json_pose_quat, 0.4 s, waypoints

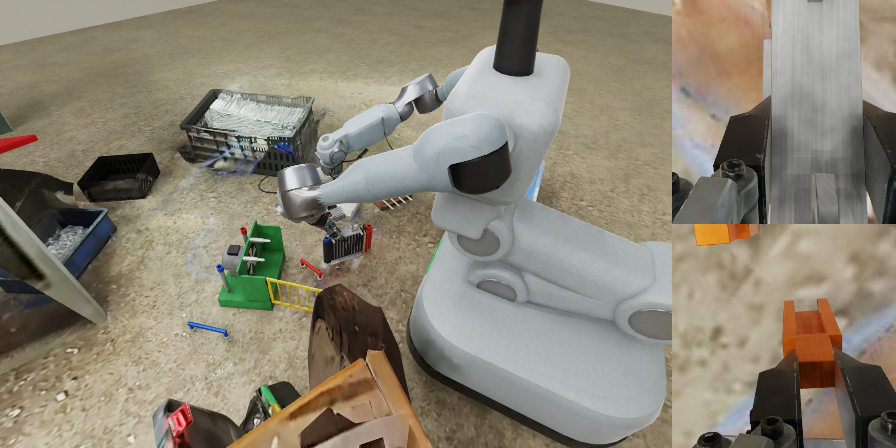R 479 -125 113, 0 0 -100, -56 -83 0, 14. L 373 -28 108, -36 -44 -82, -77 64 0, 29. Camera -36 773 1090, 34 -62 -71, -88 -48 0
{"right": {"position": [0.479, -0.125, 0.113], "rotation": [0.000, 0.956, -0.294, 0.002], "gripper": 0.014}, "left": {"position": [0.373, -0.028, 0.108], "rotation": [0.272, 0.408, -0.862, 0.128], "gripper": 0.029}}

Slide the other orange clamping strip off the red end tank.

{"right": {"position": [0.480, -0.123, 0.099], "rotation": [0.000, 0.957, -0.291, 0.002], "gripper": 0.000}, "left": {"position": [0.373, -0.028, 0.109], "rotation": [0.271, 0.407, -0.863, 0.128], "gripper": 0.000}}
